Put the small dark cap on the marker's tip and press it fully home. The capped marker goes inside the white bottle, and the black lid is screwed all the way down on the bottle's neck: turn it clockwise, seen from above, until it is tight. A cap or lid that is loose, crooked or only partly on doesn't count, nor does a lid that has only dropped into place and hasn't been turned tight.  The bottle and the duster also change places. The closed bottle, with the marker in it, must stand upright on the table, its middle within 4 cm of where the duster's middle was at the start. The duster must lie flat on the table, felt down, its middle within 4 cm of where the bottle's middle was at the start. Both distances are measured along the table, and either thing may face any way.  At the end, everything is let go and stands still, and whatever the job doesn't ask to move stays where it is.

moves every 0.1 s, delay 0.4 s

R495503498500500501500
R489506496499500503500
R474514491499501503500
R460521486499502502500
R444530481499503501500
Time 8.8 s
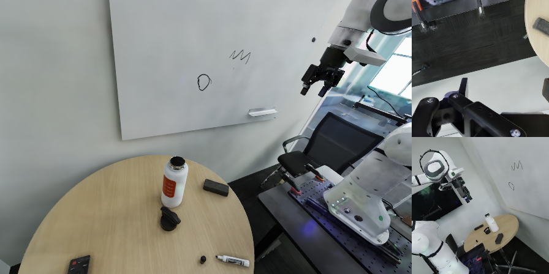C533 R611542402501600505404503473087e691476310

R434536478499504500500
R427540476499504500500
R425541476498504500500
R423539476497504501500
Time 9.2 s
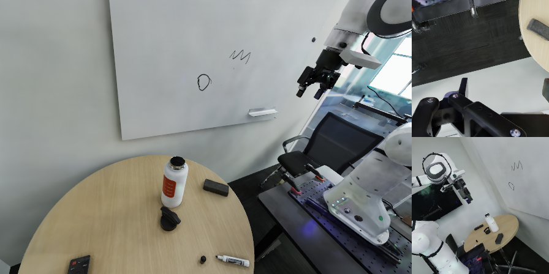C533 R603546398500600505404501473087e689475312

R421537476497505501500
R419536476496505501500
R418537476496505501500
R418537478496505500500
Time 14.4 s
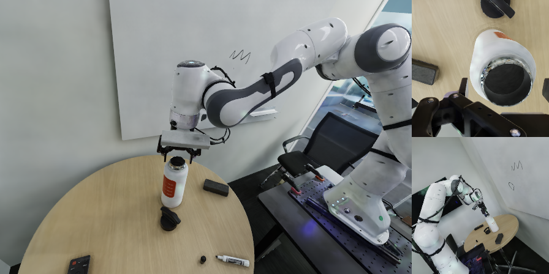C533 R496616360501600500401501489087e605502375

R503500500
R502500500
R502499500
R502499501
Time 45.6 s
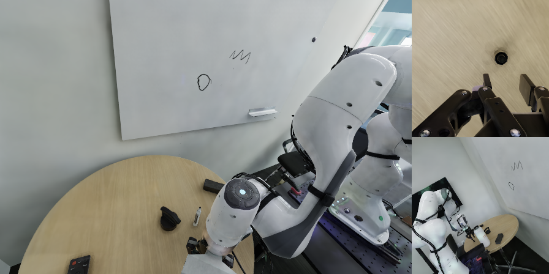C533 R530656295498600498404499529040e600506335

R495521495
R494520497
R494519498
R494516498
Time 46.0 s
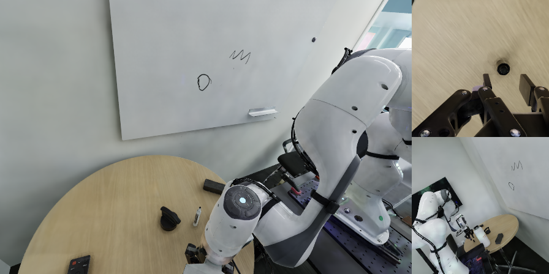C533 R530658293499600499404499529040e599508334

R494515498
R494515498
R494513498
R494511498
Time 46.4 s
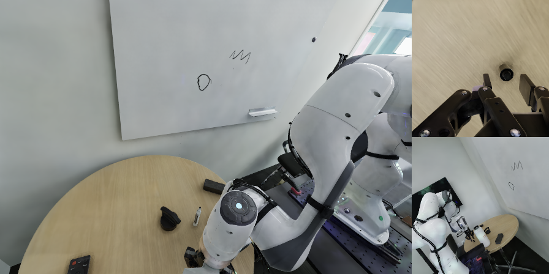C533 R530661292500600499404500529040e598510333

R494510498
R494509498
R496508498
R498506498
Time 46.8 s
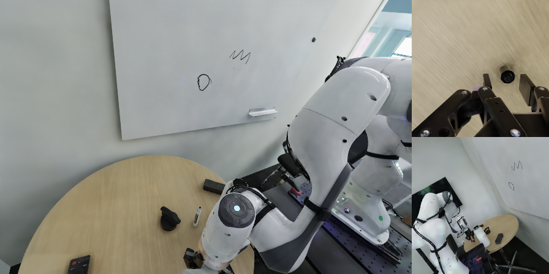C533 R530662292500600499404500529040e598512333

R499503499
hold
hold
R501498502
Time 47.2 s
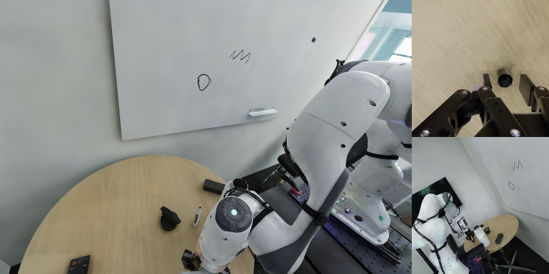C533 R529664292500600500404500530040e597514331

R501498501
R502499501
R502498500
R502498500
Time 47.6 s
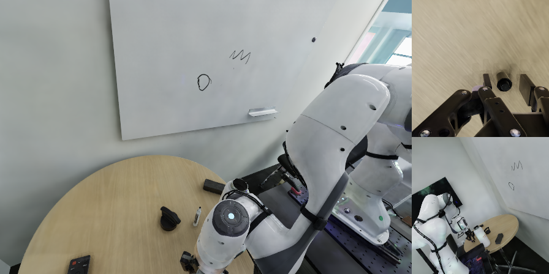C533 R528665292500600501405500530040e597515330

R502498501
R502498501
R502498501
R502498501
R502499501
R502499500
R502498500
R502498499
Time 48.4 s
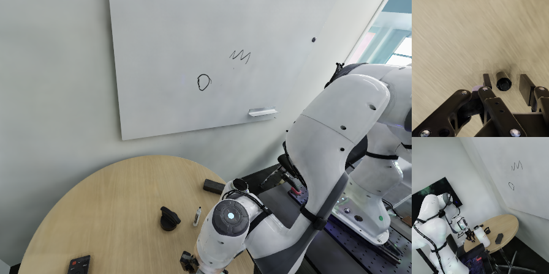C533 R528665292500600501405500530040e597515330

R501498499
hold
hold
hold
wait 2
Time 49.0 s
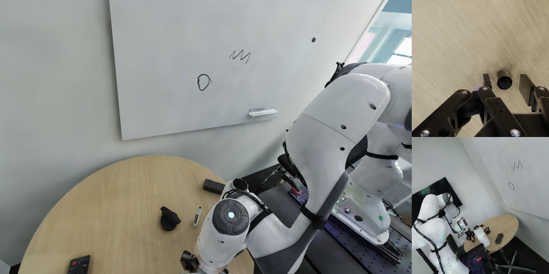C533 R529665292501600501404500530040e597514330

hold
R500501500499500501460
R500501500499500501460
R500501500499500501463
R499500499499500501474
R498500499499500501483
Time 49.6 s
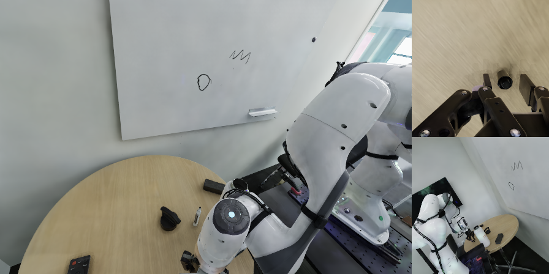C533 R529664292501600500404501530037e597514331

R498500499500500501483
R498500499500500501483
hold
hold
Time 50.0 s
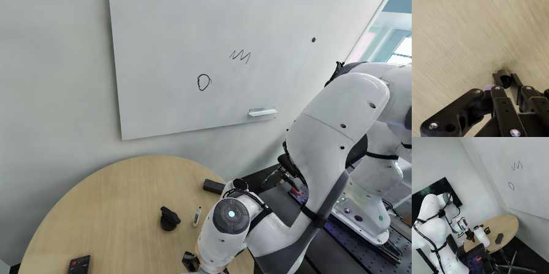C533 R529665292501600500405501530017e597514331

hold
hold
R500497500
R500493500
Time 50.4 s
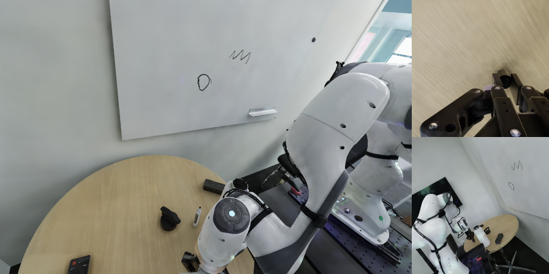C533 R529664292500600500405500530017e597514331

R500481503
R500470505
R500452512
R502439520
R504429530
R506423537501500497490
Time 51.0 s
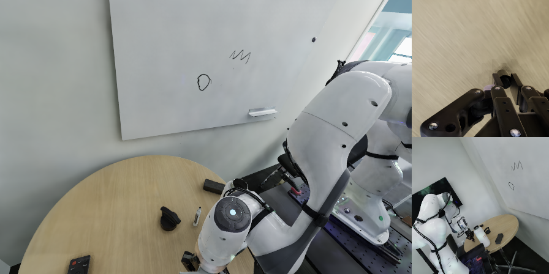C533 R528662292499600500404499530017e599511332

R507430546501500497490
R508440553501500496490
R507460564501500496490
R506475571501500496490
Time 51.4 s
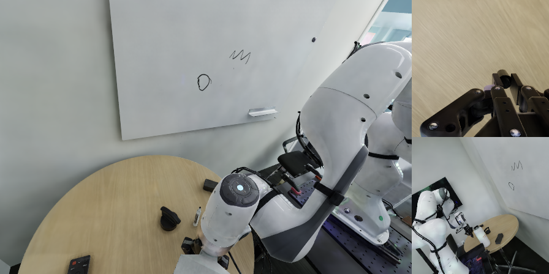C533 R525644297497600499405498530017e604500336

R504491570501500497490
R503500566500499497490
R503506549500499497490
R501508534
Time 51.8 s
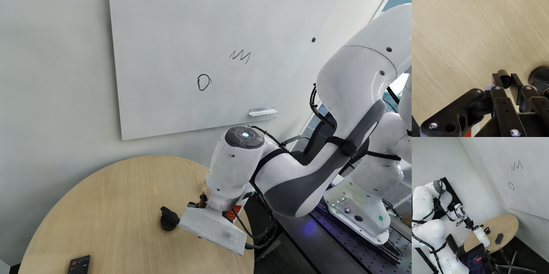C533 R524629315497600499405498530017e611489344

R500508516
R498508505
R497507500
R496506499
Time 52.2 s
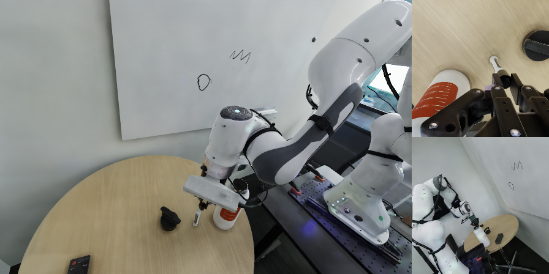C533 R525629333499600500405499530017e612487351

R496505499
R495505499
R495505499
R495504499
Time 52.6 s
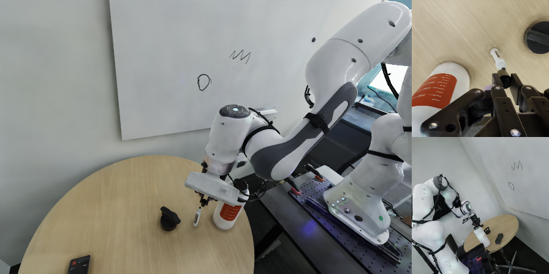C533 R525630335500600500404500530017e612487352

R494502499
R495501500
R497500500
hold
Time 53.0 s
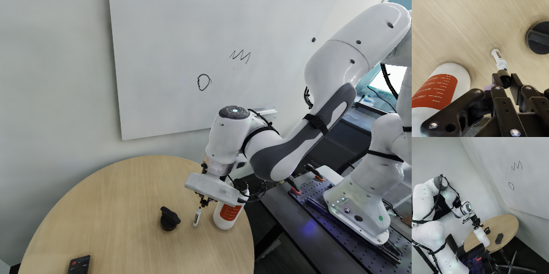C533 R526631334500600500404500529017e611488352

hold
hold
hold
hold
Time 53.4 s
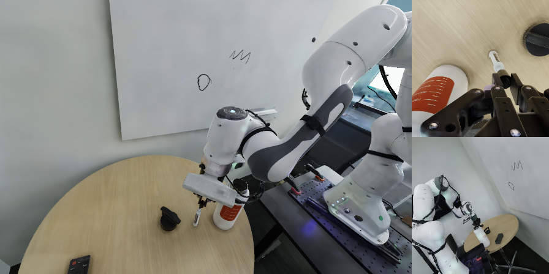C533 R524632334500600499404500529017e611489352

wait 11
R501501502
R500502503
R500505504
R500507505
R500511503
R500513502
R499516500
R497517500
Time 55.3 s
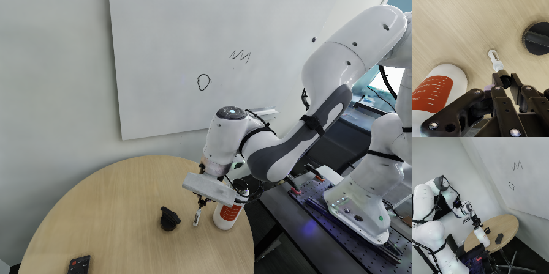C533 R524632335500600500405500530017e610489352

R495514499
R494514499
R492515499
R492512499
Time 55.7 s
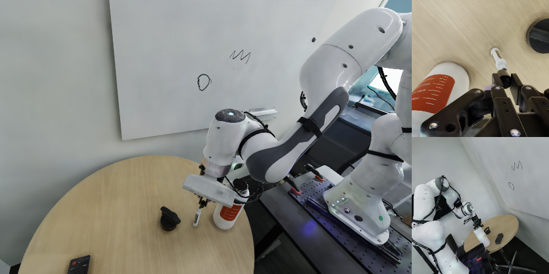C533 R526635336502600500405502530017e610490352

R492514500
R491514500
R491515500
R492517499
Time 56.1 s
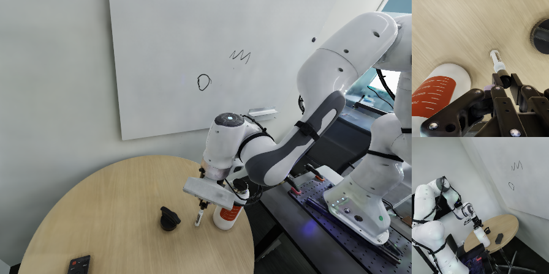C533 R526637336502600500405502530017e608491352

R492515499
R492515499
R492516499
R492517499
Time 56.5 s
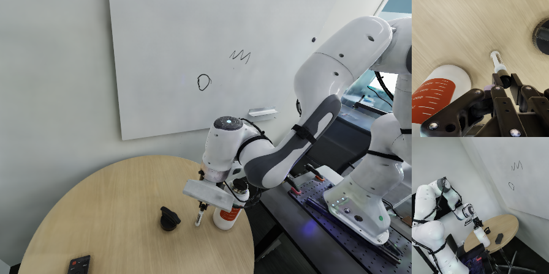C533 R526640336502600500405502530017e607493352

R493520499
R493523500
R493525500
R494525500
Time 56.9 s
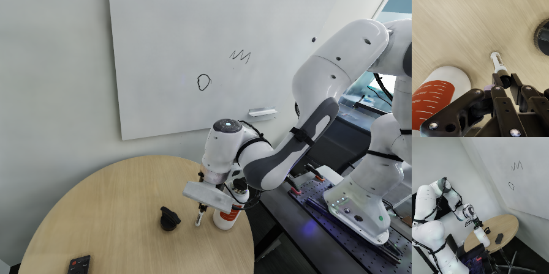C533 R526641336502600500405502530017e607493352

R494525500
R494525500
R494525500
R494525500
R494525500
R494525500
R494525500
R494525500
R494525500
R494525500
R497508500
R500492500500500502490
R501481500
R502471500500499502490
R505454501500493501490
R510441501500488500490
R515427502500481499490
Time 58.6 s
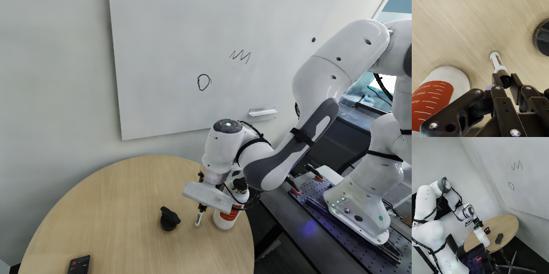C533 R526640336501600500405501530017e608492351

R519419504500475499490
R522414506500471499490
R524413507500468499490
R525414507500467499490
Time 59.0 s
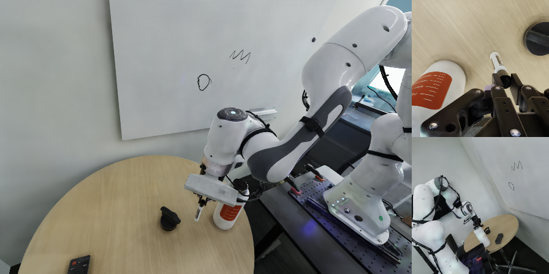C533 R524628335500600500402499521017e614486352

R525415507501466499490
R531424509501466500490
R537433512501466500490
R549452516501467500490
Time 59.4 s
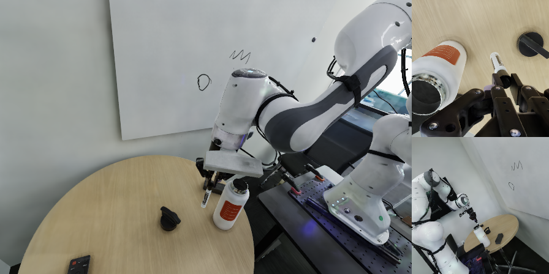C533 R528603336500600499400500490017e628475352

R558468521501468499490
R560486521502473500490
R558497521502477500490
R544503517502485500490
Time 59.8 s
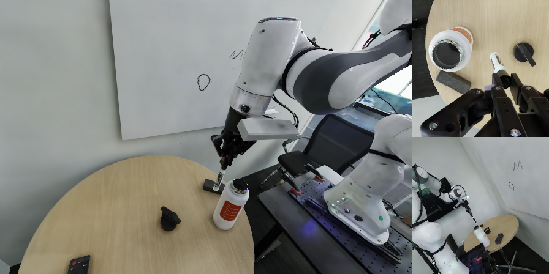C533 R534581338500600498410499457017e644467349

R530504514502490501490
R515503511502495501490
R506501508501498502490
R500501507
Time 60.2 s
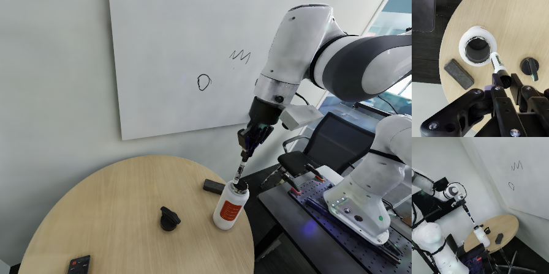C533 R550578342501600498423500436017e657464346

R498500507
R497500507
R497500507
R498500506
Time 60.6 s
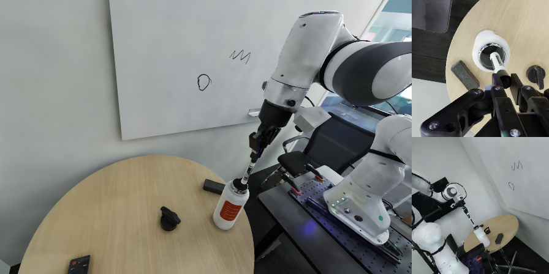C533 R554579343502600499426501433017e662463344

R499500504
hold
hold
hold
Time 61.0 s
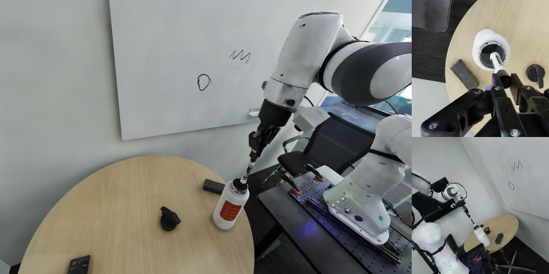C533 R554579344501600499426500433017e662463344

hold
hold
hold
hold
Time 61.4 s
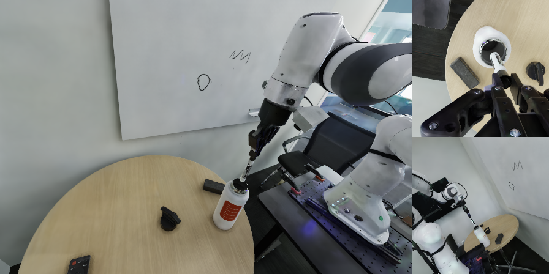C533 R554579345500600499426500433017e663463344

hold
R500503500
R500506500
R501517500
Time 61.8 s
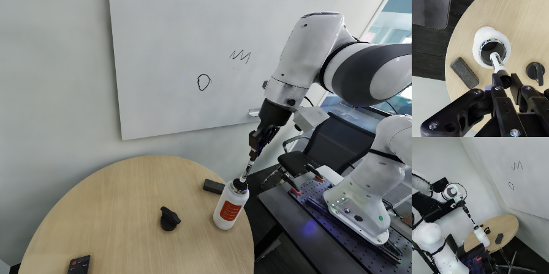C533 R554579345500600500426500433017e663463344

R501528499
R501545499
R500557498
R499563498
R497565499
R496556499
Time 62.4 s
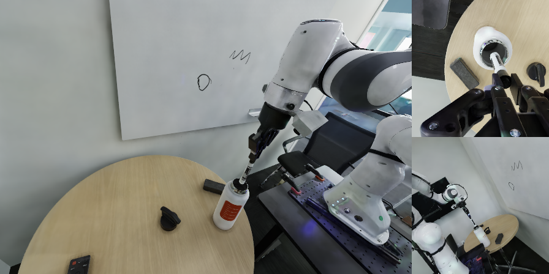C533 R554584345499600499426499433017e661464345

R495547499
R495533499
R495522499
R496512500
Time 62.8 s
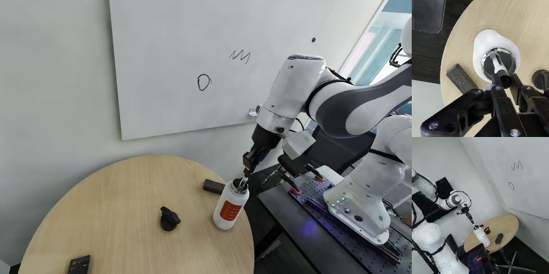C533 R555601344499600499427499432017e652465348

R496507500
R496504501
R496503501
R496504501
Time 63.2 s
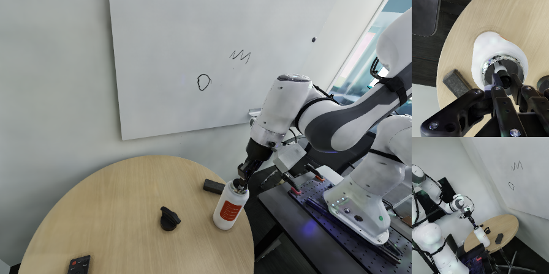C533 R555608344500600498427499432017e645467350

R496504501
R496504500
R497503499
R497502499
R498501499
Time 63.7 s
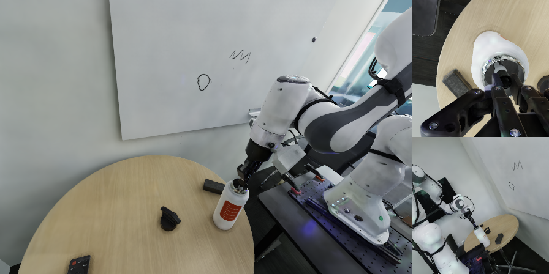C533 R555609344500600499426499432017e644467350

hold
hold
hold
hold
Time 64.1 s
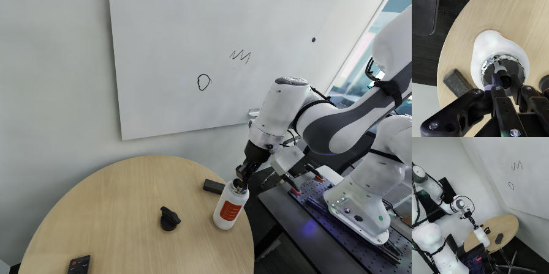C533 R554610344500600499426500433017e643467351

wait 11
R501501501
R501503500
R501507500
R501511500
R501514500
R501516499
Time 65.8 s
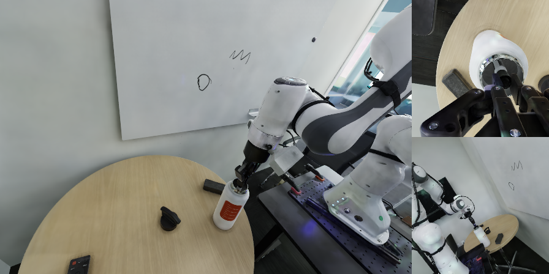C533 R554610344500600499426500433017e643468351

R500515498
R499515498
R498515498
R498514498
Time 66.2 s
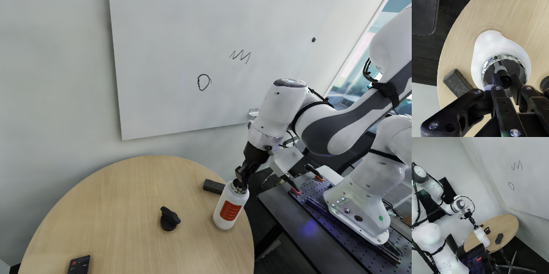C533 R555611344501600500426501433017e642468351

R498513498
R498512498
R498510498
R498508498
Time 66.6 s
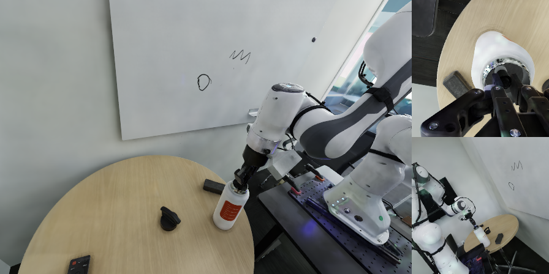C533 R555614344501600500426501432017e640469352

R498506498
R498505498
R498505499
R499505499
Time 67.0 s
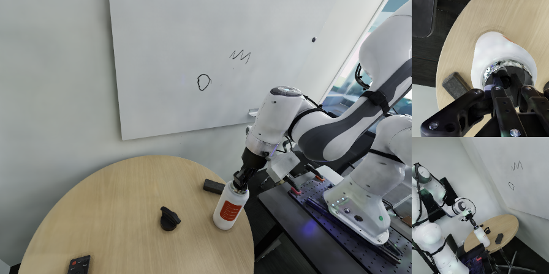C533 R555616344501600500426501433017e638469353

R500504499
R500502500
hold
hold
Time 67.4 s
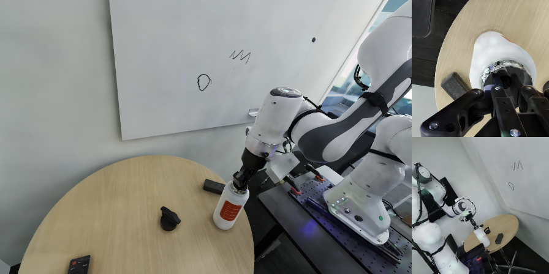C533 R554617344500600500426500433017e638470353

hold
hold
R500499500500500500514
R500499500500500500505
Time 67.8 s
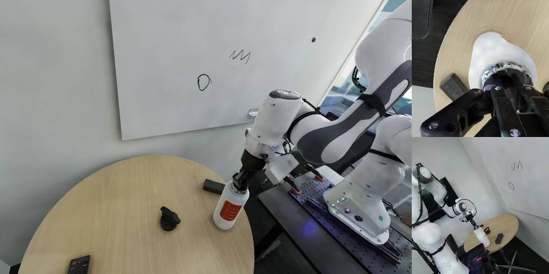C533 R554617344500600499426500433017e637470353

R500499501500500500505
hold
R502500500
R502500500
hold
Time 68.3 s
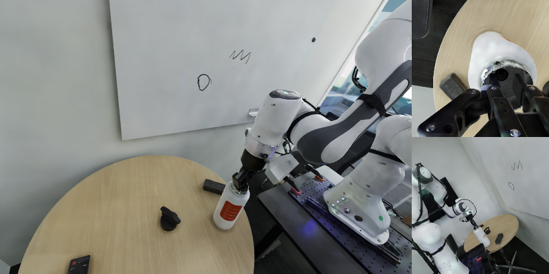C533 R554617344500600499426499433021e637470353

hold
hold
hold
hold
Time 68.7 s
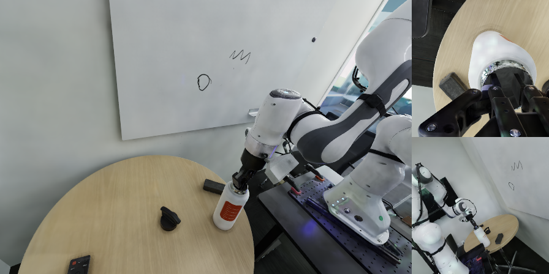C533 R554617344500600499426499433022e638469353

R501495500
R501490500
R501476500
R501463501
R500453508500497499500
R498448515500495500500
R495457534499490500500
R492468549499487500500
R490489560498483499500
R488507564498481498500
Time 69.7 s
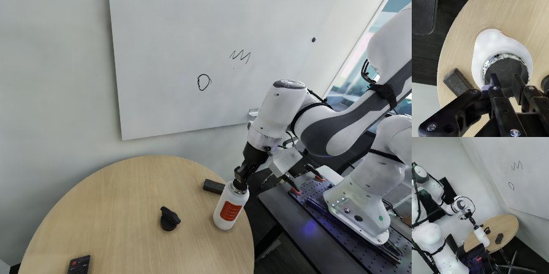C533 R554608346500600501426501432022e643467351

R488532554497479498500
R487552543497478498500
R485572531498477499500
R484586523498477500500
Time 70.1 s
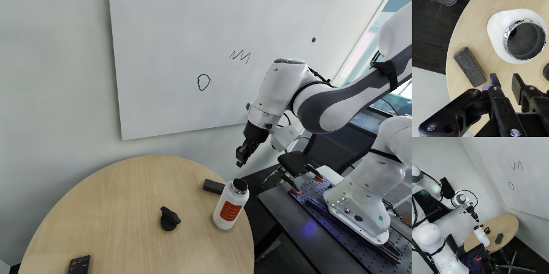C533 R552601365499600502438501422022e646467354

R483593519498477501500
R483595518498477501500
R482588518498479501500
R482580517499481501500
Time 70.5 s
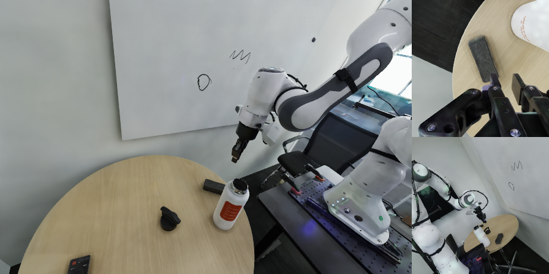C533 R552616374501600502452502412022e637472361

R482561513499485502500
R483545509500488502500
R484526506500492502500
R486513504501494502500
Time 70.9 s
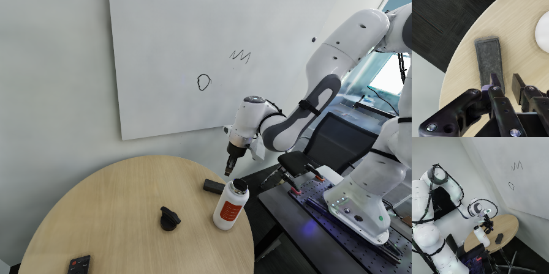C533 R552640379502600500470501405022e621483371

R487505503501496503500
R490503502501496503500
R492503502501497502500
R493503502501497502500
